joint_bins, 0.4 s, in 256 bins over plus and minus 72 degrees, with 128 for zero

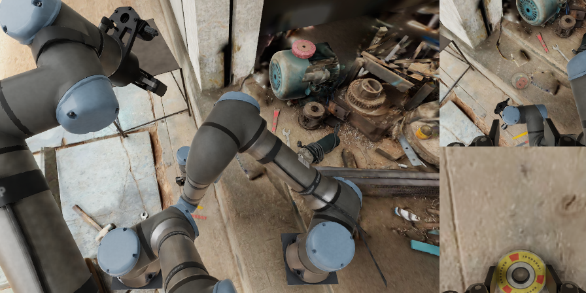R joints -29 -150 -107 -13 90 51, 385 142 -179, 0 0 -100, 17 -98 0, 55. L joints -63 -51 -99 -105 64 58, 322 163 579, 41 -29 -87, -57 -82 1, 51. Camera -127 15 1051, 51 -1 -86, -2 -100 0

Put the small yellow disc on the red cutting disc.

125 143 125 117 128 126 130 128 128 128 128 128 128 147
